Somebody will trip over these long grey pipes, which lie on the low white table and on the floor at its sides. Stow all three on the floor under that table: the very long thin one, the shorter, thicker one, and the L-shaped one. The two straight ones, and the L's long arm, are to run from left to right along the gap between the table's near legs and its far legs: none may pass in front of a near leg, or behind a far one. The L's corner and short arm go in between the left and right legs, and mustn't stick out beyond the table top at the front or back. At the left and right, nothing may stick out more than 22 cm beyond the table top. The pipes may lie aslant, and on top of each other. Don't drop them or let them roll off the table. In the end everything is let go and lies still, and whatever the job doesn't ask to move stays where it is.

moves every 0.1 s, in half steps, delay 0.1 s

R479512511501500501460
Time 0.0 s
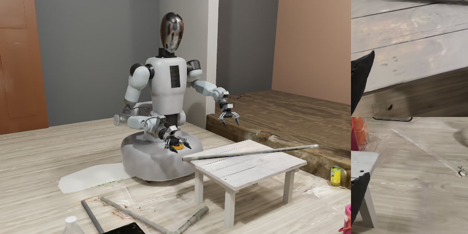C515 R516648629562526426424499435092e412641756 L598653756523561424405499470093e525594884

R457526520502500504460
R429546533503500508466e428462532
R416554539506500508485e417450538
R403562544508500512500
R400562547506500514500
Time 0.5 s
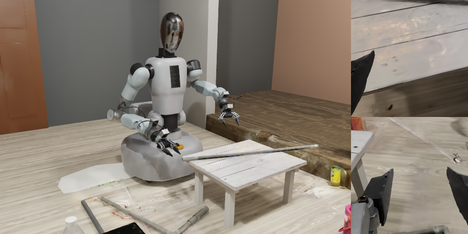C515 R501657636561531427424497435051e400634763 L598653756523561424405499470093e525594884

R398562550508500515500
R398564550509500517500
R399564549511502518500
R399564549512502519500
R399562549511500521500
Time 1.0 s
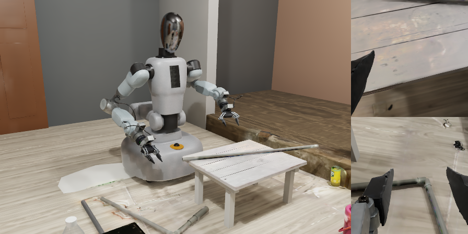C515 R476673648555545430424492435051e386620776 L598653756523561424405499470093e525594884

R397562547512500522500
R397568547515500525500
R396568549515500528500
R397568547515500528500
R396568549515500528500
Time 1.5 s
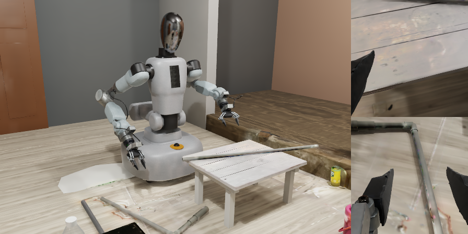C515 R451689660544563436427484434051e378606782 L598653756523561424405499470093e525594884

R396568546515500528500
R397570547517502529500
R399572546517502529500
R399570543517500529500
R399576543518500530500
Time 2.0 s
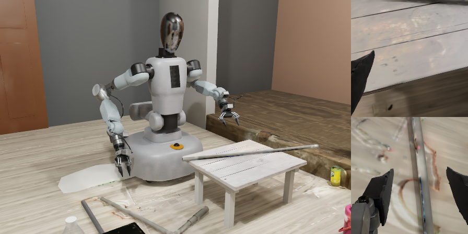C515 R426706672526580446431476432051e373599782 L598653756523561424405499470093e525594884

R403578541517500529500
R410586534515500528500
R412592525515502528500
R434594507515502525500
R453594495514500521500
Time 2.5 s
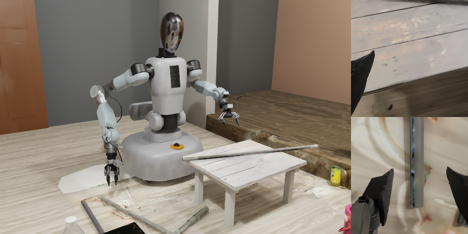C515 R403727680504591459438470428051e371601775 L598653756523561424405499470093e525594884

R475572486508500512500
R485554487505500510500
R491528492503500506500
R496510496
R494502500
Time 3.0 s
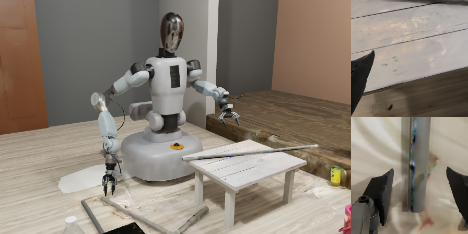C515 R399741678496593464440468426051e374610767 L598653756523561424405499470093e525594884

hold
hold
R500506497
R500512494
R500514494
R498512496
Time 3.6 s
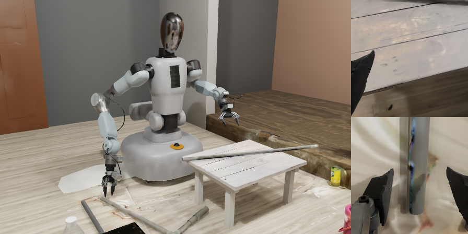C515 R399742677495593464440468426051e374611766 L598653756523561424405499470093e525594884

R498512496500500500495
R501514496500500500495
R501516496
R501514496
R500514497501500501488
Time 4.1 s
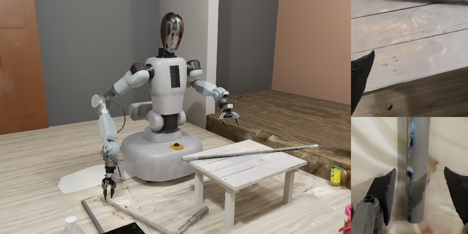C515 R398745675495593464440468426046e376613764 L598653756523561424405499470093e525594884

R501514499501500501488
R500514497500500500491
R499514499
R500514500500500500493
R501514499500500500493
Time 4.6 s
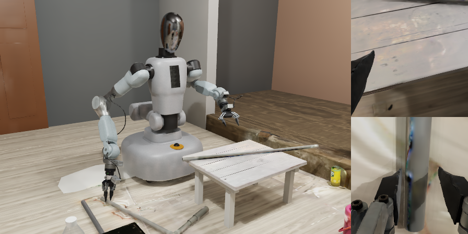C515 R398748674495593464441468426034e377615762 L598653756523561424405499470093e525594884

R501510499500500500495
R500506500
R500506500
R500506500
R500504500
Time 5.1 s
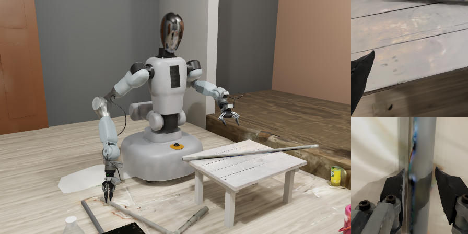C515 R398750674495593464441468426029e378616761 L598653756523561424405499470093e525594884

R501504501
R501504501
R501504501
R500504500
R501504499
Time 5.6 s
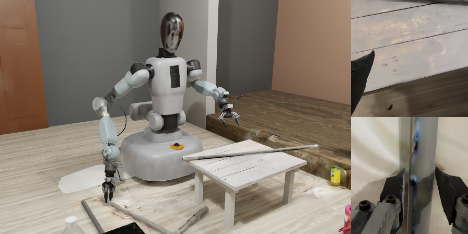C515 R398751674495593464441468426029e378617761 L598653756523561424405499470093e525594884

R501504499
R500504500
R500504500
R500500500
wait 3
R500500500500500500472
R500500500500500500472
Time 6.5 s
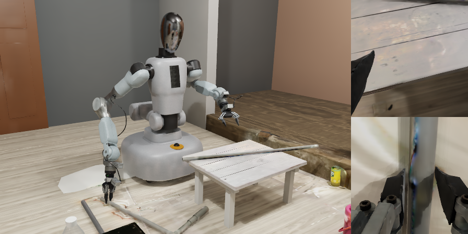C515 R398751673495593464441468426026e378617761 L598653756523561424405499470093e525594884

R500500500500500500478
R500500500500500500477
R500500500500500500477
R500490500
R500480500
R501484499
R503492494
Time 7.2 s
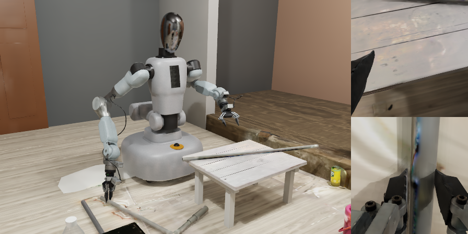C515 R398750674495593464441468426024e378616761 L598653756523561424405499470093e525594884

R501496496
R501496496
R501496496
R501498496
hold
hold
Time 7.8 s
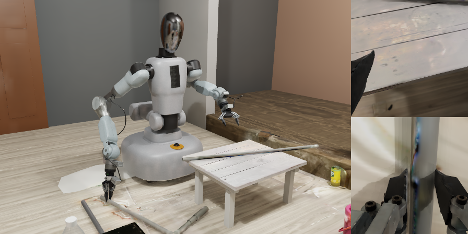C515 R398749674495593464441468426024e377616761 L598653756523561424405499470093e525594884

hold
R515500495500494500490
R531500493500488500490
R553500489500482500490
R565502488500478500490
R570500485500476500490
R570500485501474499490
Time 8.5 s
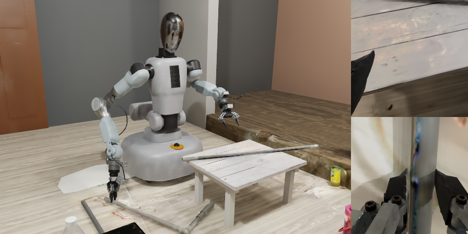C515 R408749671499593463451468419024e377616757 L598653756523561424405499470093e525594884

R571500484501474499490
R571500484500476500490
R574502484500476500490
R573502482500476500490
R573500480500476500490
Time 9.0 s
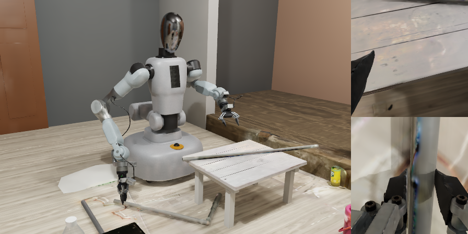C515 R426748666508593464469468410024e378619747 L598653756523561424405499470093e525594884

R573500480500476500490
R575502477500476500490
R575502477500478500490
R575502474500480500490
R574502472501480501490
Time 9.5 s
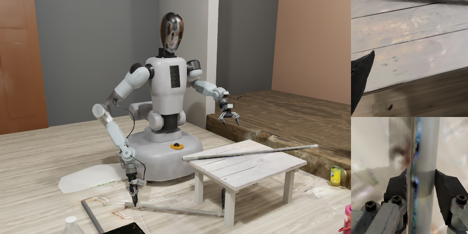C515 R445748660516593466488468406024e383623737 L598653756523561424405499470093e525594884

R574502472501482501490
R575504474500482500490e541528470
R575504474500482500490e547530472
R578504474500484500490
R576504469500484500490
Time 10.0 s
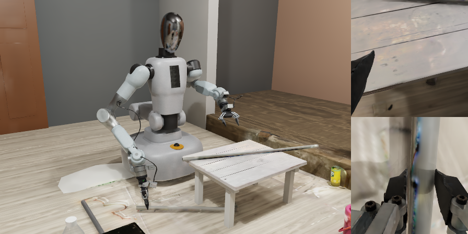C515 R463748652520593469504468405024e392628727 L598653756523561424405499470093e525594884

R575504471500484500490
R575504471500486500490
R575504471500486500490
R576504469500486500490
R575502468500486500490
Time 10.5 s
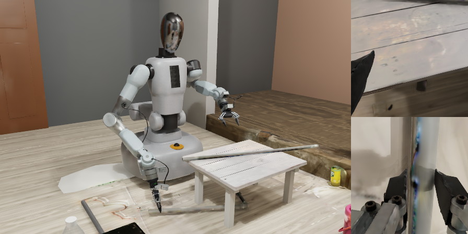C515 R482748644525593472516468407024e405633717 L598653756523561424405499470093e525594884

R575504468500486500490
R572504468500488503490
R572506468500488503490
R575508468500488500490
R572512468500488500490
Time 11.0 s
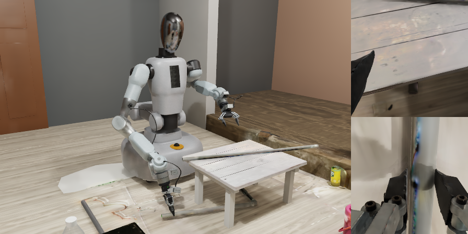C515 R501748636528593475527468409024e421635707 L598653756523561424405499470093e525594884

R571510467501488501490
R571508467500486503490
R569508466499486501490
R565510470500488503490
R559510470500490503490
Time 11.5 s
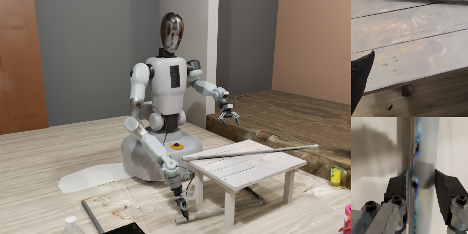C515 R519750627531593479538468413024e441633698 L598653756523561424405499470093e525594884

R547508475499492501490
R533508481500494503490
R512506490
R501502496
R496504502
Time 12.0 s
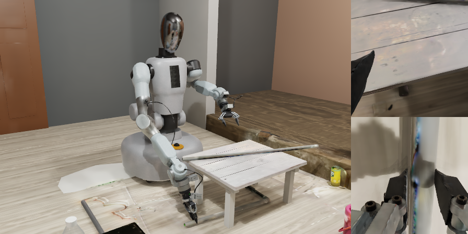C515 R530750623532593481543468416024e457628693 L598653756523561424405499470093e525594884

R496504502
R496504502
R496506502
R496504502
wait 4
R499496501500500500522
R497494503500500500522
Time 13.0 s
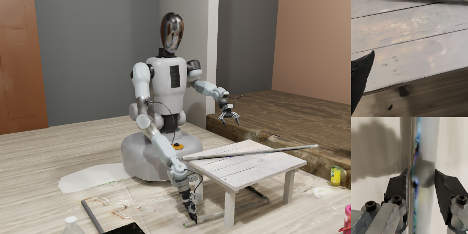C515 R529750623531593481543468416024e456628693 L598653756523561424405499470093e525594884

R481478494500500497524
R467462483501500496513
R459430479501502496506
R468404487503502494500
R490382502504500490500
